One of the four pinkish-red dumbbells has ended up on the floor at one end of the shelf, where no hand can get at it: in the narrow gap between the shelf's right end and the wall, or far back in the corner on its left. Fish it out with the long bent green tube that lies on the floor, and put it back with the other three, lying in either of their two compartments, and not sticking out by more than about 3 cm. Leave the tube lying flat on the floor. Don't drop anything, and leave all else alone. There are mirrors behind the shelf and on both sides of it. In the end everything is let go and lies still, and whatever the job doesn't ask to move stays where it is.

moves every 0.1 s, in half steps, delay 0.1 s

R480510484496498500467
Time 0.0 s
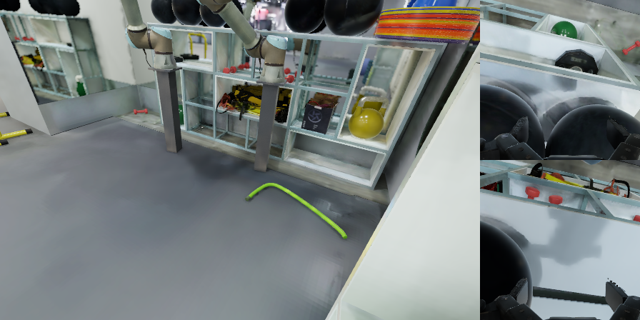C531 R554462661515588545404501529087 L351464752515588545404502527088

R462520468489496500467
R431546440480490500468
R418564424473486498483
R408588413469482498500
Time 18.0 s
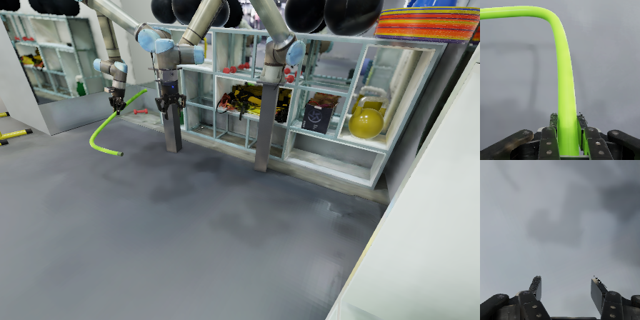C531 R431597499500600503578498563060 L295637610474596487412482545023

R641488499497484499500 L429518650520538516490
R641488499497484499500 L434516652518538516490
R635488501496484502500 L438514655519538518490
R630488503496486502500 L440514656519536520490
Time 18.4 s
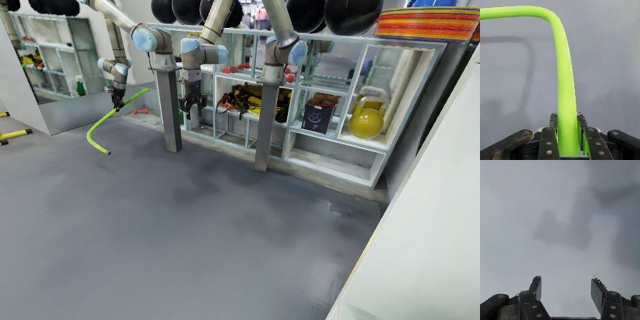C531 R460595499500600502571499571060 L280641640462592508430466563023

R601490502496488502500 L445512656519536520490
R574492501497492499500 L449510656518536521490
R535496500 L453508659517534523490
R515498500 L455508660517532523490
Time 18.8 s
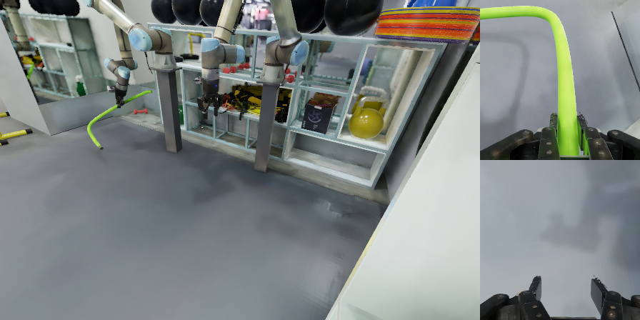C531 R475594499500600500567500575060 L270642669454584528451450571023

L461508663518532523490
L463506662518532523490
L467506662519532524490
L471504662519532524490
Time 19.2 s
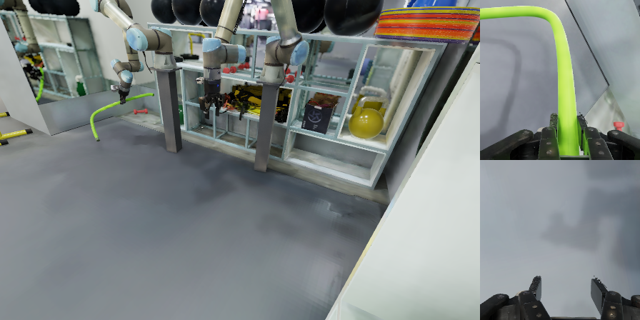C531 R475594499500600500567500575060 L264643694450574544471437572024

L476506663521530524490
L479506665522530521490
L486506665524530520490
L488506666526530519490
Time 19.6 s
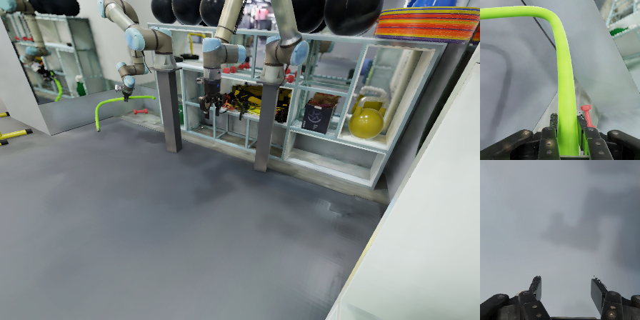C531 R475593499500600500567500575060 L259644728451558565497424565024

L495508665529532518490
L499508666530534515490
L507508664533538512490
L512508665534542509490
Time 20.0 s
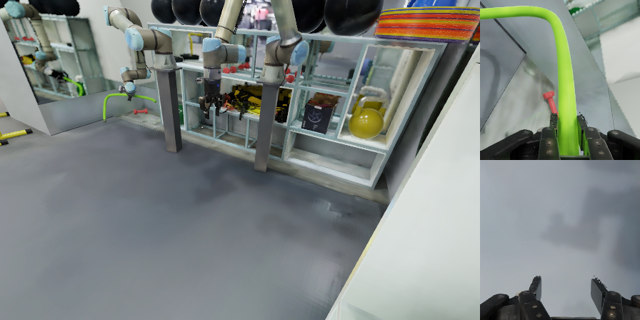C531 R475593499500600500567500575060 L258645754459541581515415551024

L520508659537548506490
L526506652538552501490
L533502634536556498490
L534500616533558495490
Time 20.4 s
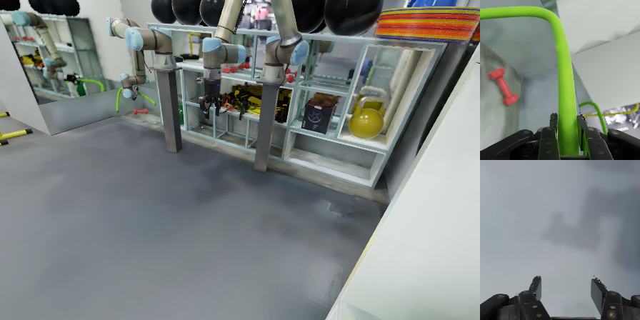C531 R475593499500600500567500575060 L262646786490517598529406519024

L538496595528558495490
L539496581525554492490
L533494556517542493490
L525496537511532495490
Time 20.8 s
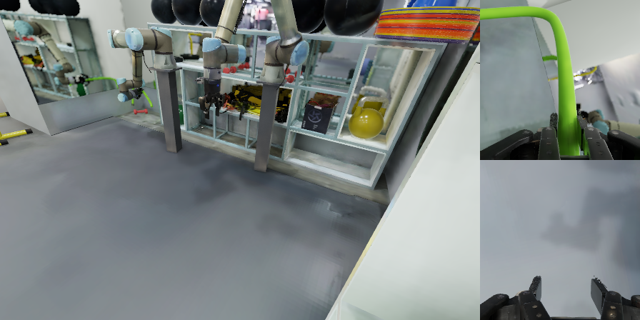C531 R475593499500600500567500575060 L267645800520502598528404496023

L513498516504516498490
L507502506502506499490
L504504498
hold
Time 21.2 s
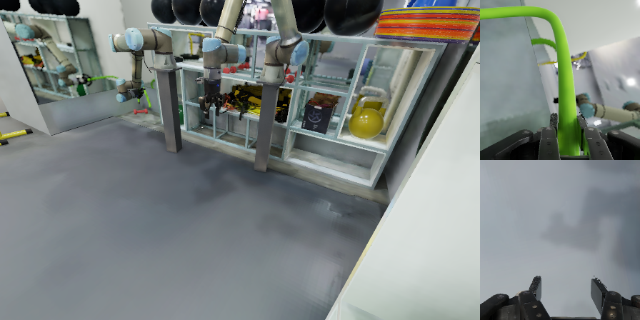C531 R475593499500600500566500575060 L269645803530498595526404490023

hold
hold
L501524502
L501546502
L500568504497502499490
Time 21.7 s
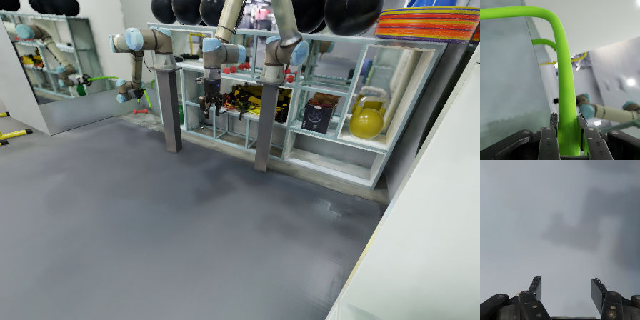C531 R475593499500600500566500575060 L269647803530498595526404490023

L502574504
L499566503
L502556499
L500546500
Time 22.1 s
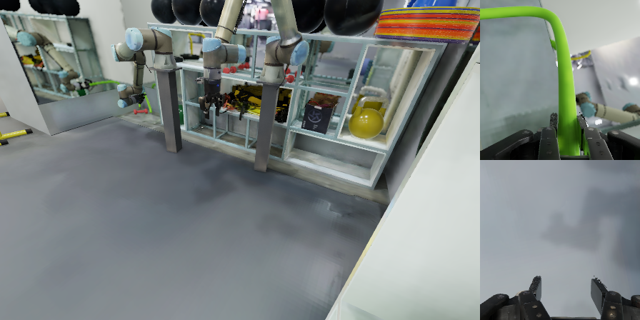C531 R475593499500600500566500575060 L269660804531499595525404491023

L502548499
L508532488
L516516476
L524502464
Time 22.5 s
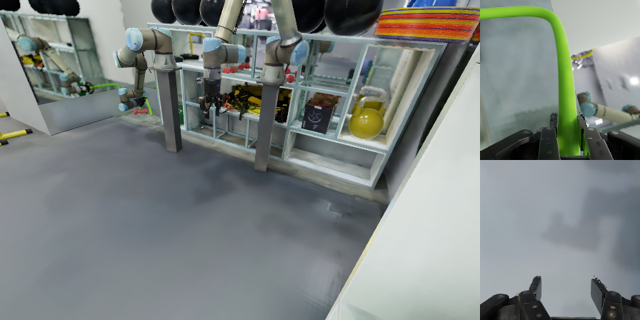C531 R475593499500600500566500575060 L271667803531499595525404491023

L523496462
L534494453498500501490
L541494448496498502490
L544490444494498502490
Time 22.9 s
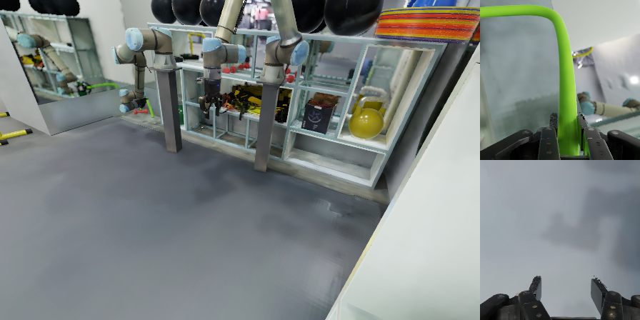C531 R475593499500600500566500575060 L276667795531500595525404492024

L542490445
L545492444496498500490
L545492444496498500490
L545492444494498501490
